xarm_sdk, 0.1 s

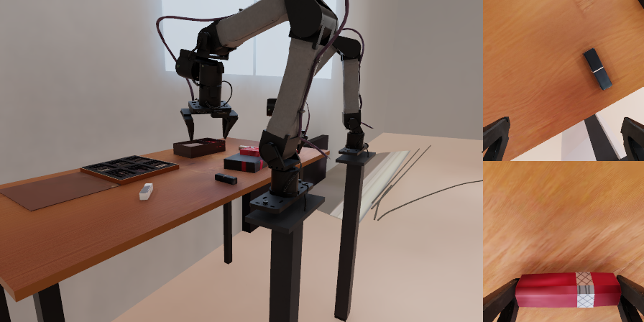R 235 -214 22, 1 1 -100, 69 72 2, 74. L 249 282 152, 21 -14 -97, -57 -82 0, 89. Camera -290 914 287, 54 -80 -24, -83 -56 0
right.set_servo_cartesian([234.8, -214.2, 21.5, 179.1, 0.3, 136.1])
right.set_gripper_position(699)
left.set_servo_cartesian([249.0, 281.8, 152.5, 180.0, -14.5, -35.0])
left.set_gripper_position(847)

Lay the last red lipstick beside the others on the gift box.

right.set_servo_cartesian([236.0, -208.6, 52.8, 180.3, 0.0, 134.9])
right.set_gripper_position(603)
left.set_servo_cartesian([248.8, 282.1, 152.4, 180.0, -14.6, -34.9])
